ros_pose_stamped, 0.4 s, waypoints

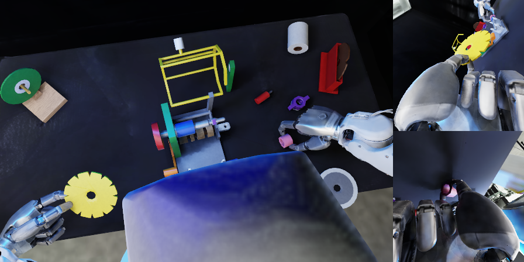R 320 -259 19, -12 32 -94, -93 -36 0, 31, tips -48 -74 201, -46 -117 202, -26 -75 100, -5 -78 94, 13 -85 83. L 218 319 172, 26 -96 6, 47 7 -88, 2, tips -37 90 189, -38 99 190, -25 76 99, -4 78 94, 15 84 84. Camera 175 37 814, 25 -3 -97, -13 -99 0
right_pose: {position: {x: 0.3197, y: -0.2593, z: 0.0189}, orientation: {x: -0.813, y: 0.557, z: 0.141, w: 0.099}}
right_gripper: {position: 0.0308}
right_thumb: {thumb_x: -0.0480, thumb_y: -0.0743, thumb_z: 0.2013}
right_index: {index_x: -0.0462, index_y: -0.1166, index_z: 0.2016}
right_middle: {middle_x: -0.0257, middle_y: -0.0754, middle_z: 0.1001}
right_ring: {ring_x: -0.0047, ring_y: -0.0780, ring_z: 0.0937}
right_little: {little_x: 0.0134, little_y: -0.0848, little_z: 0.0833}
left_pose: {position: {x: 0.2181, y: 0.3188, z: 0.1716}, orientation: {x: 0.076, y: 0.681, z: -0.677, w: 0.268}}
left_gripper: {position: 0.0019}
left_thumb: {thumb_x: -0.0368, thumb_y: 0.0899, thumb_z: 0.1895}
left_index: {index_x: -0.0384, index_y: 0.0993, index_z: 0.1903}
left_middle: {middle_x: -0.0246, middle_y: 0.0764, middle_z: 0.0992}
left_ring: {ring_x: -0.0043, ring_y: 0.0785, ring_z: 0.0941}
left_little: {little_x: 0.0148, little_y: 0.0841, little_z: 0.0840}

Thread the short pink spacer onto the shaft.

right_pose: {position: {x: 0.3197, y: -0.2594, z: 0.0188}, orientation: {x: -0.813, y: 0.557, z: 0.142, w: 0.098}}
right_gripper: {position: 0.0000}
left_pose: {position: {x: 0.2528, y: 0.2156, z: 0.2161}, orientation: {x: 0.257, y: 0.654, z: -0.673, w: 0.230}}
left_gripper: {position: 0.0000}
left_thumb: {thumb_x: -0.0368, thumb_y: 0.0897, thumb_z: 0.1896}
